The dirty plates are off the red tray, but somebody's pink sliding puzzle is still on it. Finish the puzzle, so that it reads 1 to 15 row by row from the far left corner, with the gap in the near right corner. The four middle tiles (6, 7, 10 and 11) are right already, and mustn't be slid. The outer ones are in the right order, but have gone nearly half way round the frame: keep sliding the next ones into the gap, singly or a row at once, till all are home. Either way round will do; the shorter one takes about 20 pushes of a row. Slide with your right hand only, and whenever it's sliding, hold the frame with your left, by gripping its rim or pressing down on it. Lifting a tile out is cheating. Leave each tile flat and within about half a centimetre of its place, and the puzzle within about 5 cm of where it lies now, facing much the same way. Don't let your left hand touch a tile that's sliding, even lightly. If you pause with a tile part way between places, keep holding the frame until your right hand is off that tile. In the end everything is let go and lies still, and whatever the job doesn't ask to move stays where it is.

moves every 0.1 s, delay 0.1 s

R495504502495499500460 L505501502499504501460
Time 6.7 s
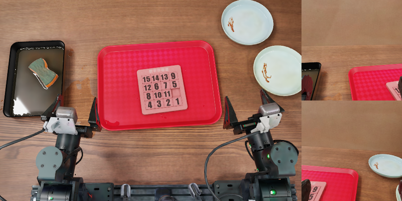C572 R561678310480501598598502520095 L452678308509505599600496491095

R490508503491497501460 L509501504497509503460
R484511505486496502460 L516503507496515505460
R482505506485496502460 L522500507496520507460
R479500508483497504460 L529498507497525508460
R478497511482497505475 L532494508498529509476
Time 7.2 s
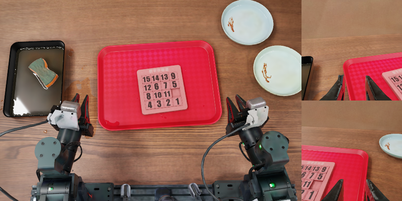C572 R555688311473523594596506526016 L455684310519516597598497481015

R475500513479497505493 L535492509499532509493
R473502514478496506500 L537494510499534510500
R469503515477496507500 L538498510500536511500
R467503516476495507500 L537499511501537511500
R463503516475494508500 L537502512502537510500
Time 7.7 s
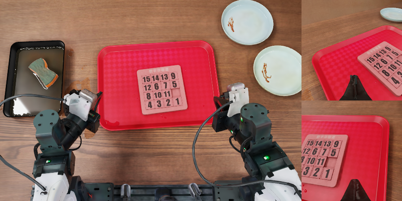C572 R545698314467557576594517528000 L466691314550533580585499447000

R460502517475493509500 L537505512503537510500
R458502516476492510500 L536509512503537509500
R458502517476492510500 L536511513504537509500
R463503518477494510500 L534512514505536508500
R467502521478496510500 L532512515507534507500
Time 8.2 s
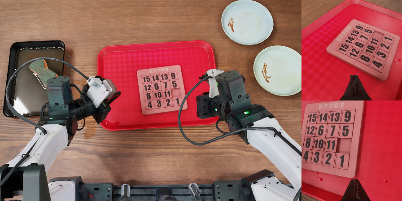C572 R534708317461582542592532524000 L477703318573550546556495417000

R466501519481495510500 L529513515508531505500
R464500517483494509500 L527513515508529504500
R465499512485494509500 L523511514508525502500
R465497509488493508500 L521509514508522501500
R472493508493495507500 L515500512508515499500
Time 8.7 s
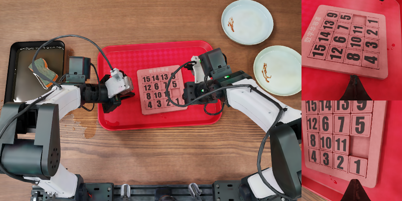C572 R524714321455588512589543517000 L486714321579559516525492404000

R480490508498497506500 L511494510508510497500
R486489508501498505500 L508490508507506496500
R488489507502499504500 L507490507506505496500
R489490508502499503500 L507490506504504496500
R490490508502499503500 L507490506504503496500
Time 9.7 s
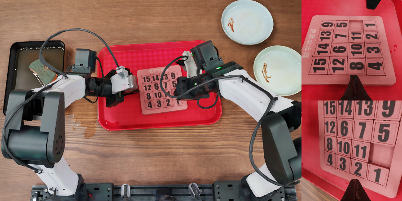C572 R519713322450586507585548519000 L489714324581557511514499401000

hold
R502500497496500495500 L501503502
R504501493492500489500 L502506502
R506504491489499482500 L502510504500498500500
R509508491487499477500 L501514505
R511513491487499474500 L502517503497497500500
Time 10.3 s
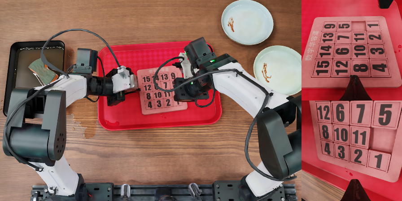C572 R519712318460591494590540514000 L490715326582556512514502401000

R513516492487499473500 L504519500495498501500
R513517493489500475500 L505517498495498501500
R512516496492500478500 L504515498496498501500
R510519499495500484500 L501510499497498501500
R508523502497500490500 L499509497496498501500
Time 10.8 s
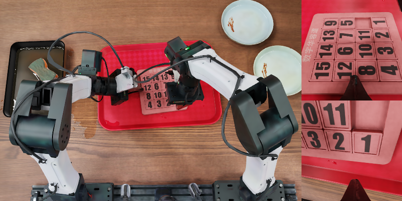C572 R521718313488595473598515511000 L492720327582556512514502401000

R508518502499500493500 L499507497496498501500
R507510502500500495500 L499506497497498501500
R506503503502499497500 L499505497497498501500
R505502504502499497500 L498505497497498501500
R505502503502499497500 L498505497497498501500
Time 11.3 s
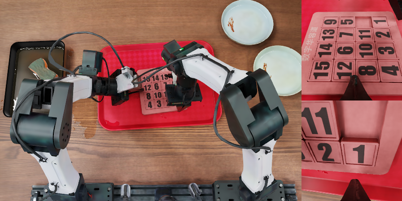C572 R522722312493595469599510510000 L492720327582556512514501401000

R505502503502499498500 L498505497
R504502502 L498505496
R503502501 L498505496
R503502500 L498504498
R502502500 L499502500
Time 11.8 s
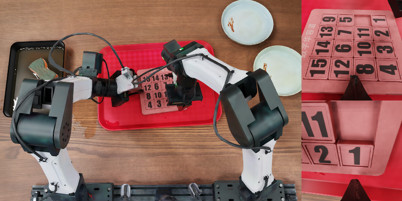C572 R522722313495595471599508511000 L492721326582556512516498401000

R502501499
R502501499
R502501498
R501501498
R501501498
R501501498
R501501498
hold
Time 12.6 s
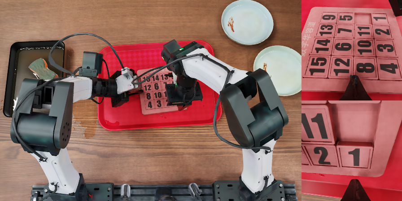C572 R522723313496596471599508512000 L492722326581557512516498401000

hold
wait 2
L500506500500500501500
L499512500499500501500
L497515498
L495514496
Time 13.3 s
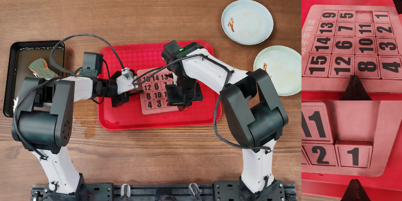C572 R523723313496595471599508512000 L492723327582556512516499401000

L493515495
L491518494498500503500
L492517493497500504500
L492517493497500504500
L492517494497499505500
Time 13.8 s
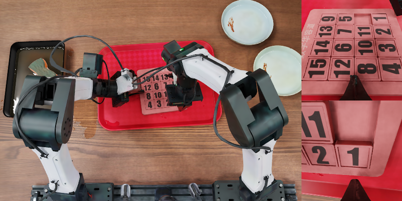C572 R523723313496596471599508512000 L492723327584554512514500401000

L492517494497499505500
L492517494496498505500
L492517494496498505500
L493516494496498505500
L492516494496498505500
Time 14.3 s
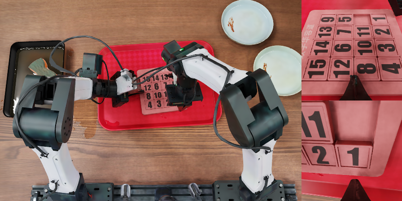C572 R523723313496596471599508512000 L492723327584553512513501401000

L492516494496498505500
L493516494496498505500
L493516494496498505500
L492516494496498506500
L492516494496498506500
L493516494496498505500
L493516495497498505500
L492516494496498506500
R501508499498501499500 L493516494496498506500
R501517497496501498500 L493516494496498506500
R501517499497500498500 L493516495496498506500
R501513502500500498500 L492516495496498506500
R500507511506500499500 L493516495497498506500
R498503520511500499500 L493515495497498505500
R498503527514500499500 L493516495496498505500
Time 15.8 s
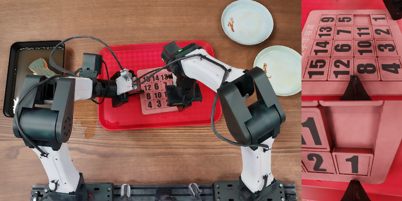C572 R522725314496596471599508512000 L492723327584552512513501401000

R499504530515500498500 L493516494496498506500
R502503527514500497500 L493515495497498506500
R503502522511501496500 L493516495497498506500
R502494504503501498500 L493516495496498506500
R502488491497501500500 L493516495496498506500
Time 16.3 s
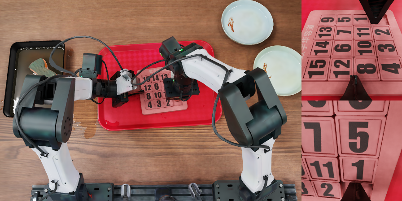C572 R520726322494599486599508514000 L492723327584552512513501401000

R503477492499501501500 L493515495497498506500
R502466495502502502500 L493516495497498506500
R473463497509501519500 L493516495496498506500
R446466495513501534500 L493516495496498506500
R422484487513500548500 L493515495497498506500
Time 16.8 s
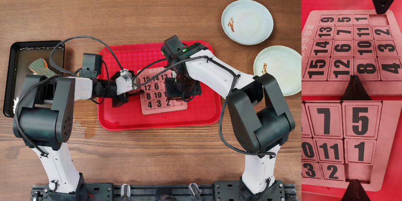C572 R518720322486599492598515514000 L492723327584552512513501401000

R409498475509498555500 L493515495497498506500
R438510469498498537500 L493516495496498506500
R472516468487499517500 L493515495496498506500
R490510483488500506500 L493515495497498506500
R494506492493500503500 L493515495497498506500
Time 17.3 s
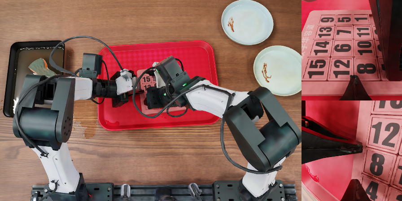C572 R495722318441581505579557521000 L492723327584552512513501401000

R495501494495500503500 L493515495496498506500
R496500495496500502500 L493516495496498506500
R496500496497500502500 L493515495497498506500
R496500496497500501500 L493515495497498506500
R497501497 L493516495496498506500
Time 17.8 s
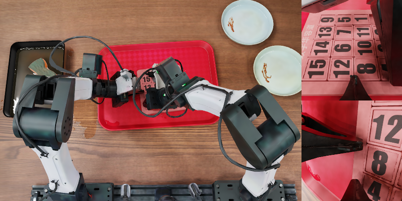C572 R494723317440580502579559518000 L492723327584552512513501401000

R497500498 L493516495496498506500
R497500498 L493515495497498506500
R498499499 L493515495497498506500
R498499500 L493516495496498506500
L493516495496498506500
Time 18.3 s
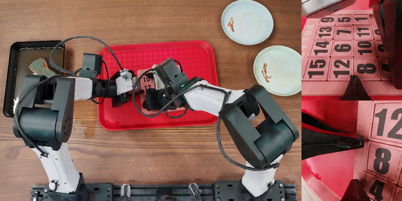C572 R494723316439579501578560517000 L492723327584552512513501401000

R499499501 L493515495497498506500
R499498501 L493515495497498506500
R499499501 L493515495496498506500
R499499502 L493515495496498506500
R500499502 L493515495497498506500
R500498502 L493516495497498506500
R499508500498500500500 L493515495496498506500
R498517498496500500500 L493516495496498506500
R502517499498500498500 L493515495497498506500
R508516499500501494500 L493515495497498506500
R524512503505502485500 L493515495496498506500
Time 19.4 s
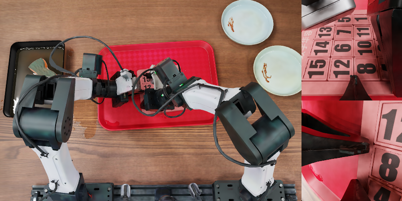C572 R492724316437578498577562517000 L492723327584552512513501401000

R538509508511504476500 L493515495496498506500
R547508510514505471500 L493515495497498506500
R552507512515506469500 L493515495497498506500
R524495506509502488500 L493516495496498506500
R499486500503499504500 L493516495496498506500
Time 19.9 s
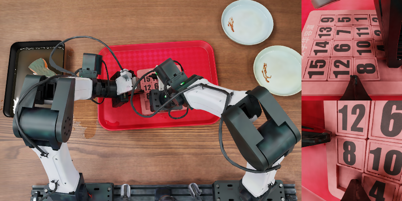C572 R501726317455589505589543517000 L492723327585552512513501401000

R496477499504498507500 L493516495497498506500
R498467500506499507500 L493516495497498506500
R496465528508499506500 L493516495497498506500
R493471554506499504500 L493516495496498506500
R487489583506499504500 L493516495496498506500
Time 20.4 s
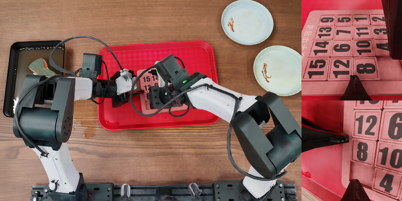C572 R499718320452587508587546520000 L492723327585552512513501401000

R486509596506499504500 L493516495497498506500
R494524562502498502500 L493516495497498506500
R501526528500497500500 L493516495496498506500
R503513507 L493516495496498506500
R501501505 L493516495497498506500
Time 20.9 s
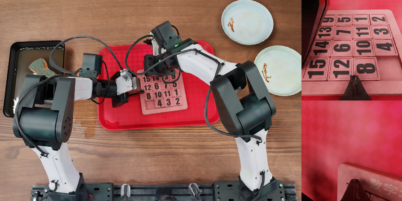C572 R495724346450586510586548519000 L492723327585552512513501401000

R501497506 L493516495497498506500
R502498505 L493516495496498506500
R502498505 L493516495496498506500
R502498505 L493515495497498506500
R501498505 L493515495497498506500
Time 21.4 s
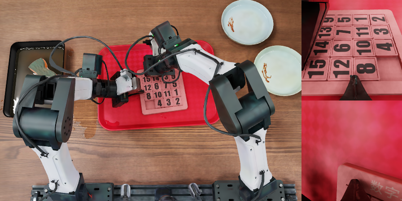C572 R494724346450586509585548521000 L492723327585552512513501401000

R501499504 L493516495497498506500
R502500503 L493516495496498506500
R502501502 L492516495496498506500
R502501501 L493515495497498506500
L493515495497498506500
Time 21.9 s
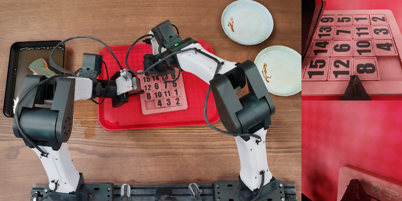C572 R494723347449585510585548522000 L492723327585552512513501401000

L493516495496498506500
L493516495496498506500
L493515495497498506500
R502512498498500499500 L493515495497498506500
R503523496496500497500 L493516495496498506500
R503522492494500498500 L493516495496498506500
R503518489493500498500 L493515495497498506500
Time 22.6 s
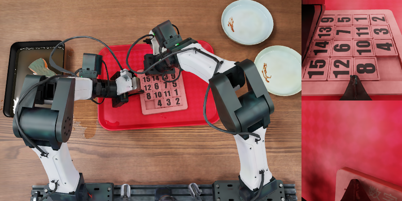C572 R494724347448585509584549522000 L492723327585552512513501401000

R503513478488500498500 L493515495497498506500
R503507469483500499500 L493516495496498506500
R505506462479500499500 L493516495496498506500
R505506460478501499500 L493515495497498506500
R503500483492501498500 L493515495497498506500
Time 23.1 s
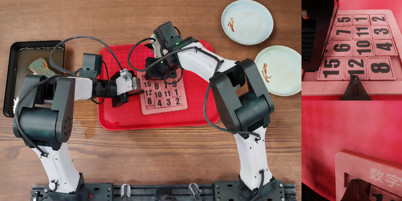C572 R496725340448585496584552515000 L492723327585552511513501401000

R501494505505501498500 L493516495496498506500
R500482506507501499500 L493516495496498506500
R500471503507501500500 L493515495497498506500
R526467504508502481500 L493515495497498506500
R552463508510504461500 L493516495496498506500
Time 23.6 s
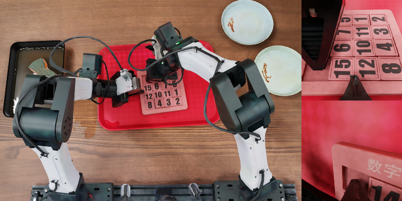C572 R497724339451587495586550513000 L492723327585552511513501401000

R574477519516504443500 L493516495496498506500
R586490529522502432500 L493516495497498506500
R565504523517501448500 L492516495497498506500
R539516516511500466500 L493516495496498506500
R520514507505500481500 L493516495496498506500
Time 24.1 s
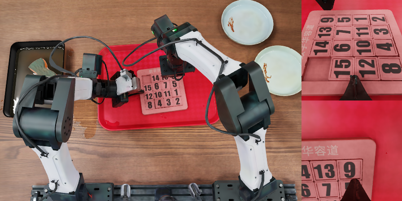C572 R521721343509599505599491513000 L492723327585552511513501401000

R509504502504500489500 L493515495497498506500
R503496502504500493500 L493515495497498506500
R500494501503500495500 L493515495496498506500
R499495500503500496500 L493516495496498506500
R499495500503500496500 L493515495497498506500
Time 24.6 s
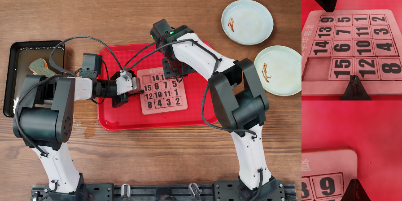C572 R525725344519598507597480513000 L492723327585552511513501401000

R499496499502500497500 L493515495497498506500
R500497500 L493515495496498506500
R501497501 L493515495496498506500
R501497501 L493515495497498506500
L493515495497498506500
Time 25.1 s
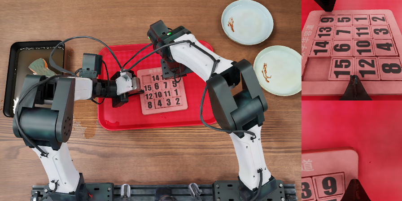C572 R524724344522597509596477513000 L492723327585552511513501401000

L493516495496498506500
L493516495496498506500
R501510498498500499500 L493516495497498506500
R502521496496500498500 L493515495497498506500
R500522495495500499500 L493516495496498506500
R499521494495500500500 L493516495496498506500
R491514495495500506500 L493515495497498506500
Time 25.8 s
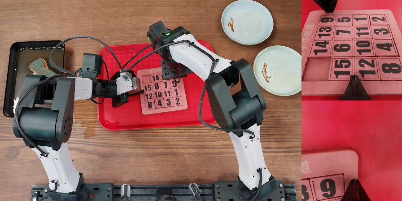C572 R525725344523597508596476513000 L492723327585552511513501401000

R483509494495500511500 L493515495497498506500
R473509493493499517500 L493516495496498506500
R465510491492499523500 L493516495496498506500
R460509489491499525500 L493515495497498506500
R461508487490498525500 L493515495497498506500
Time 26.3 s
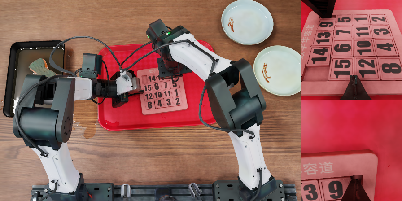C572 R518725344510599506599489513000 L492723327585552511513501401000

R487500492496499510500 L493515495496498506500
R510492499502499496500 L493516495496498506500
R508481498503499497500 L493516495497498506500
R505470497504499500500 L493515495497498506500
R506465472495499505500 L493516495496498506500
